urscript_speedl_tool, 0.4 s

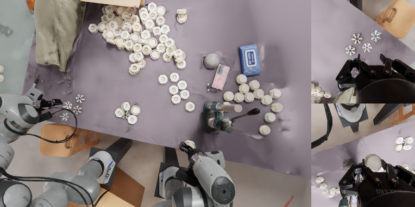R 120 753 -214, -12 99 7, -85 -14 51, 62. L -695 902 -2, -1 100 -2, -95 -2 -33, 76. Camera 1025, -6 100 1, 100 6 0

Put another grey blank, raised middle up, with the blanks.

speedl(in_tool([-0.057, -0.270, 0.004, -0.11, 0.09, 0.55]), a=5) # right
rq_move(191) # right
speedl(in_tool([0.000, 0.000, 0.000, 0.00, 0.00, 0.00]), a=5) # left
rq_move(36) # left
